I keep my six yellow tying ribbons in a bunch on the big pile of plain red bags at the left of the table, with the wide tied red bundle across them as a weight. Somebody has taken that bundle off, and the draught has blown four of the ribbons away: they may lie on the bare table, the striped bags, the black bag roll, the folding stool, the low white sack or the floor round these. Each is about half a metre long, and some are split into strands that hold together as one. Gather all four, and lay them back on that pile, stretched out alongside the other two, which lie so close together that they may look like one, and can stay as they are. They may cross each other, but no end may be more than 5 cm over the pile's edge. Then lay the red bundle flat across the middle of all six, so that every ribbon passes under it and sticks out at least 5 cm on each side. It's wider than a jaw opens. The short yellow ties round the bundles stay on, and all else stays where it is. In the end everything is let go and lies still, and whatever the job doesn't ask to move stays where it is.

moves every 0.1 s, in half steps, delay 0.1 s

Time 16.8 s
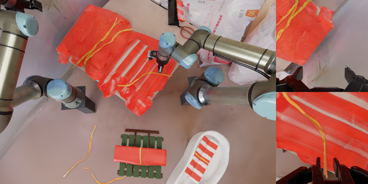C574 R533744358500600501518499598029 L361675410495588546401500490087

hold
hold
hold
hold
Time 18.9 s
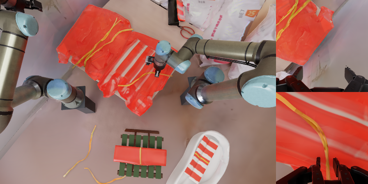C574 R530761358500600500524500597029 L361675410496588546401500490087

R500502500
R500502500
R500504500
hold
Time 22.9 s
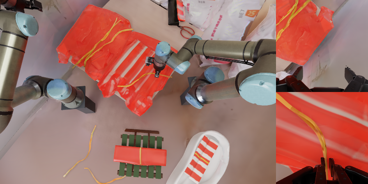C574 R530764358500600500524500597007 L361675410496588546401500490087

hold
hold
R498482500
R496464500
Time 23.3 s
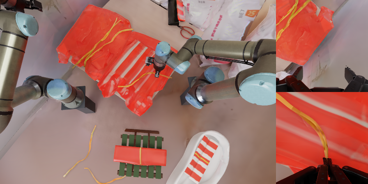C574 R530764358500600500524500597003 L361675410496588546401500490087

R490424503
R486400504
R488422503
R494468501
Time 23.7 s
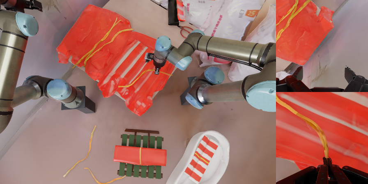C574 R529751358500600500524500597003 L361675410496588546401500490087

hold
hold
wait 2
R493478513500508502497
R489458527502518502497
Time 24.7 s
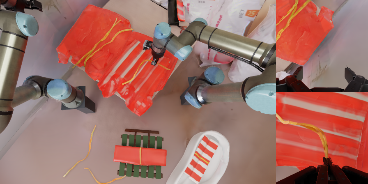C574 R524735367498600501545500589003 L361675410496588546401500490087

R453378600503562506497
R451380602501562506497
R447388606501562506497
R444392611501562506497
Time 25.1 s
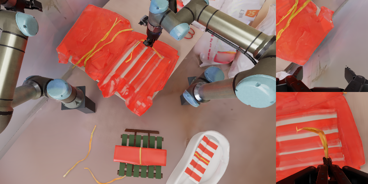C574 R516713385495600504575501566003 L361675410496588546401500490087

R438404616501560508497
R435410622499560508497
R432426626499560508497
R426436631499562508497
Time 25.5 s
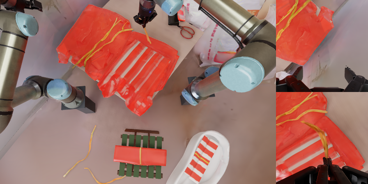C574 R504695406492600506594505534003 L361675410496588546401500490087

R422458633499562508497
R419472638497562508497
R413488636495560511497
R409496637495560511497
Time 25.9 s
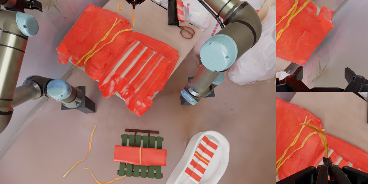C574 R490688430490599508599510495003 L361675410496588546401500490087

R402504630497560510497
R397510624497560508497
R402520593497552508497
R407526571497544508497
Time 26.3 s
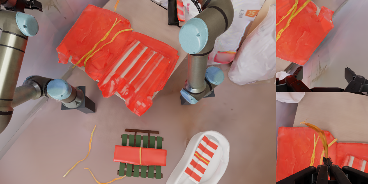C574 R472688453487599511590516459003 L361675410496588546401500490087

R419538533497536506497
R423540517497534506497
R420562487495538507497
R412578472495542509497
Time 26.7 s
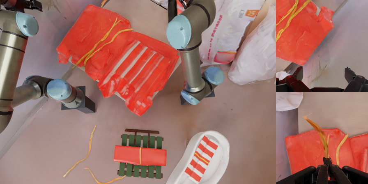C574 R457695459485598512577519438003 L361675410496588546401500490087

R414598447494530503497
R424606434496512496497
R435612421493500491497
R440610416493500491497
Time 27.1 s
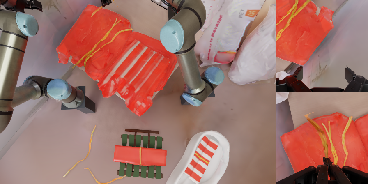C574 R442712450486598511566517427003 L361675410496588546401500490087

R444610414493502491497
R446610413495502491497
R446612413495500491497
R446612413493500491497
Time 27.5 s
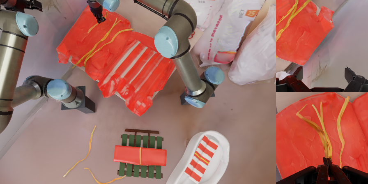C574 R432731434492599507566511426003 L361675410496588546401500490087

R446612413493500493497
R446610413493502493497
R449602417495502492497
R451600421493502491497
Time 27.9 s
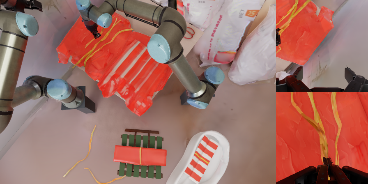C574 R422751419496600503566504425003 L361675410496588546401500490087

R461574442495500494497
R471558455
R483528476500500498527
R488514485500500498527
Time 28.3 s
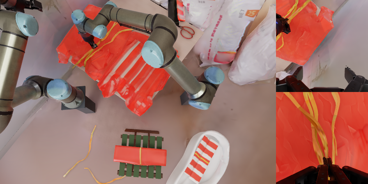C574 R416764408500600500566500425003 L361675410496588546401500490087

R496502498500500498526
R500502500500500500515
hold
hold
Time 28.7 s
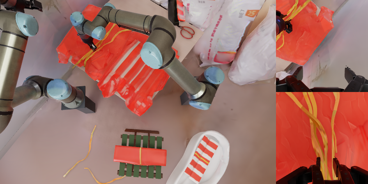C574 R415765407500600500566500425029 L361675410496588546401500490087

hold
hold
R508474497500494500500 L484514486500496498500
R513450492500486500500 L467528472497490494500
R545422475500476500500 L439552444497482490500
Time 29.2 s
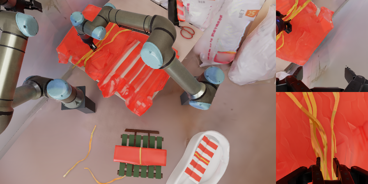C574 R416763407500600500567500426029 L359677409495589546401501489087

R572414458500470500500 L426566432497476488500
R606414440500464500500 L412582411496472486494
R617420433500462500500 L409586405494470485494
R629430425500460500500 L408588396494468485491
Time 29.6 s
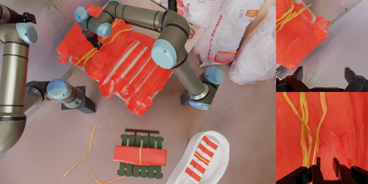C574 R429749399501600500580499440029 L346689396496590543404508474084

R630436423500460500500 L414588395494468485500
R632448417500458502494 L421588388494468487495
R629452409500458502494 L427588383494468485500
R624462400500460500493 L442588376494468487495
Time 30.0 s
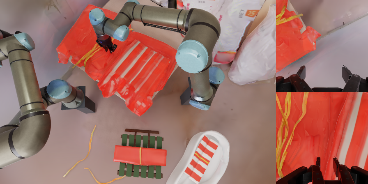C574 R453738385501600500593499462027 L330705377496592539412515455077

R619466394500460500500 L451586371494468487500
R616476386500460500500 L469584365494468487494
R612480381500458500500 L477580362494468487500
R607486373500460500500 L490580358494468487495
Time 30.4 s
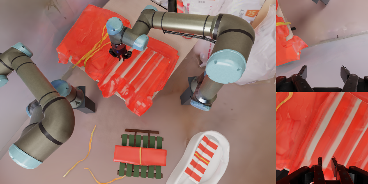C574 R475732366500600500599500487023 L322721353497594535425521437071

R602488372500460500500 L494580356495468489500
R600494368500460500494 L500580355495466489495
R596498367500458500494 L502580355493466489500
R591504363500458500493 L506578356493466489494
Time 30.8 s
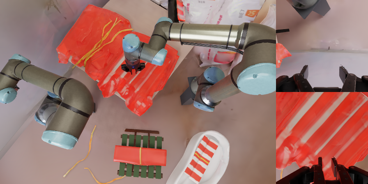C574 R493730343501600500599499512020 L321735327497595531441523423067

R589506361500460500500 L508578356493468489500
R585510360500460500500 L512578358495466491494
R585512360500460500500 L516580357495466491500
R583516358500458500500 L521586359495466491495
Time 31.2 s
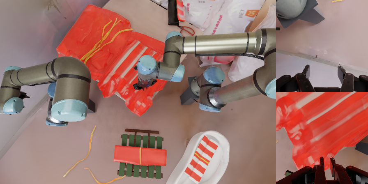C574 R509731318500600500593500537016 L323749301497596526460523411061

R581518358500460500500 L521590363493468491500
R579524356500460500494 L521594367493466491495
R577530357500460500494 L522596369493466491500
R573536357500460500493 L524598371495466491495
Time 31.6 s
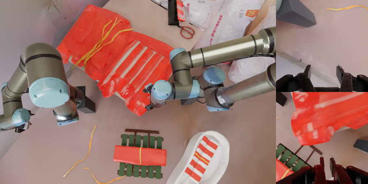C574 R523735292500600500581500559013 L326765276497598522482521404055

R571540357500460500500 L524598371493466493500
R566546356500460500500 L524600371493466493495
R562550356500460500500 L524602373493466493500
R557558357500460500500 L524604373493466493494
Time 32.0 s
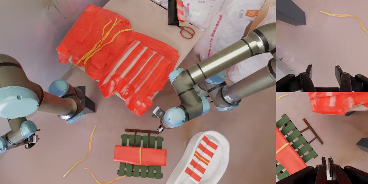C574 R536742266500600500563500578008 L330783253498598517504517402050

R553562359500460500500 L525604377493466495500
R549574362500458500495 L525604377493464495494
R547580366500460500495 L525604377493464495500
R542596375500460500493 L526606376493464495495
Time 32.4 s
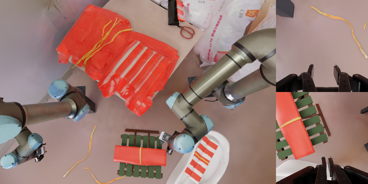C574 R545754241500600500542500591006 L335802231498599513525513404044

R542608385500460500500 L526608376493466495500
R530616412500462500500 L527608380493466495495
R525618435500466500500 L527610380493466495500
R512598466500474500500 L527612382494464497495
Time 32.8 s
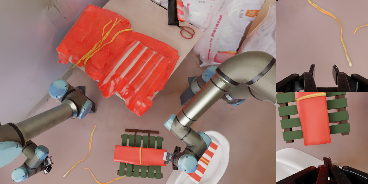C574 R552773221500600500518500598001 L339821208499600508546508411039

R508578483500480500500 L525616384494464497500
R502540496500490500498 L524620391494464499495
R502520500 L525624397494466499500
L521622413494468499495
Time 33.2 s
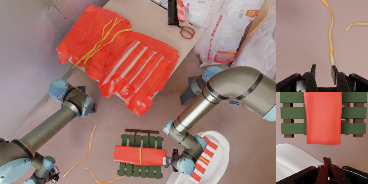C574 R553785218499600500508500600001 L343842188499600504564504424034

L516618430494470497500
L509594459496478498500
L508576477496484500500
L503540494498492500500
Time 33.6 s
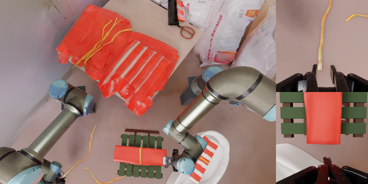C574 R553785218500600500508500600001 L346860176500600501576500435030

L502518498
hold
hold
hold
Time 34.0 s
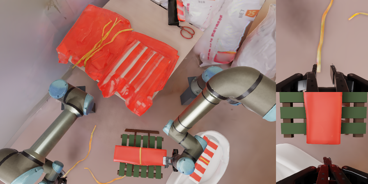C574 R553785218500600500508500600001 L346865176500600500578500437030

hold
L496516504
L495534511
L496556515
L496564517
L497556510
L499544506
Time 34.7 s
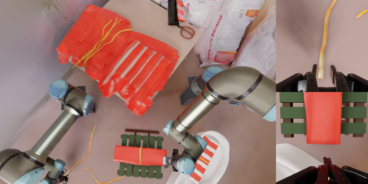C574 R553785218500600500507500600001 L345874178500600500578500437030

L500522502
L500512502
hold
hold
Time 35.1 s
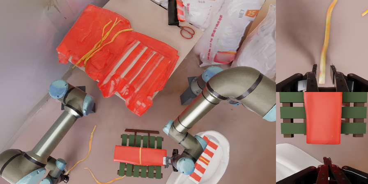C574 R553785218500600500507500600001 L345878178500600500578500437030

hold
L500504502
L500504502
L500504502
L502504500
hold
L500502500
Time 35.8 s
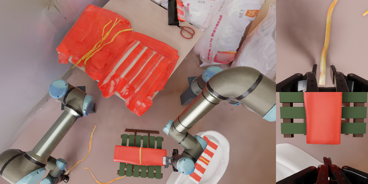C574 R553785218500600500507500600001 L345878179500600500578500437030

L500502500
hold
hold
L500502500
hold
hold
L500502500
hold
hold
L500502500
hold
L500504500
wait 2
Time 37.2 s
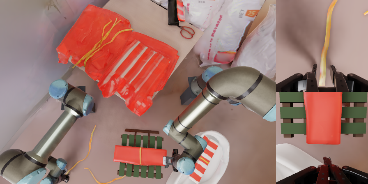C574 R553785218500600500507500600001 L345880178500600500578500437030

hold
L500502500
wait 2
L500502500
hold
L500502500
L500502500
hold
L500504500
L500500500
hold
L500498502
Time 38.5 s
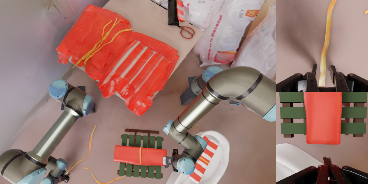C574 R553785218500600500507500600001 L345880178500600500578500438031

hold
L500500498
hold
hold
hold
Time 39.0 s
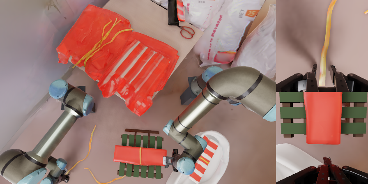C574 R553785218500600500507500600001 L345880178500600500578500438031

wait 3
L500498500
L500498500500498500469
L500498500500498500469
L500498500500498500470
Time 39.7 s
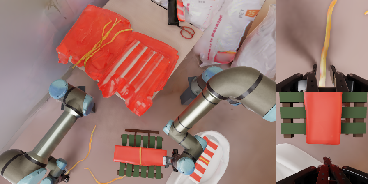C574 R553785218500600500507500600001 L345880178500600500578500438022

L500494502500498500486
L498494496
L498494496
L498478500
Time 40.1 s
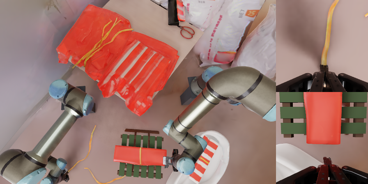C574 R553785218500600500507500600001 L345879179500600500579500439002

L500462502
L503424506
L505398508
L505422506
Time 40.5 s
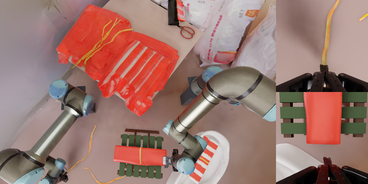C574 R553785218500600500507500600001 L346871180500600500579500439002

L502464500
hold
hold
hold
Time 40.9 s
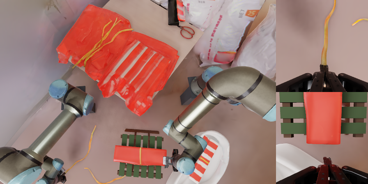C574 R553785218500600500507500600001 L346864180500600500579500439002

hold
L496482517500508500497
L492462535500514500497
L483426562498526500497
L476408575498532500497
